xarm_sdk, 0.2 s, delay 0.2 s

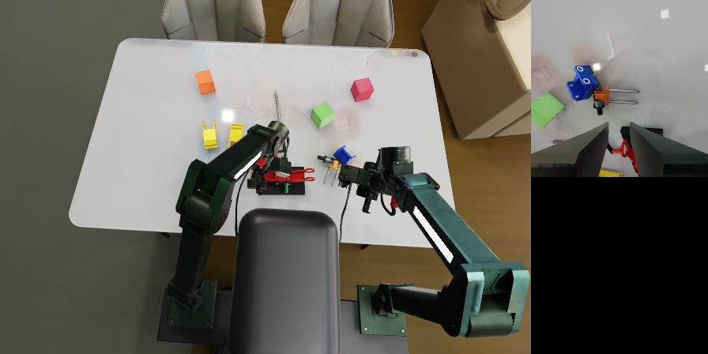R 333 -213 152, 38 17 -91, -91 26 -34, 21. L 370 103 77, 0 19 -98, 100 1 0, 65. Camera 46 49 949, 34 2 -94, 3 -100 -1
right.set_servo_cartesian([332.5, -213.3, 151.7, -159.7, 14.4, -100.5])
right.set_gripper_position(185)
left.set_servo_cartesian([370.4, 103.4, 76.9, 179.8, -11.0, 90.7])
left.set_gripper_position(569)

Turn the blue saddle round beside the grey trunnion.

right.set_servo_cartesian([338.5, -213.0, 147.9, -158.6, 16.1, -106.0])
right.set_gripper_position(299)
left.set_servo_cartesian([370.2, 102.2, 87.9, 179.7, -10.9, 91.0])
left.set_gripper_position(570)
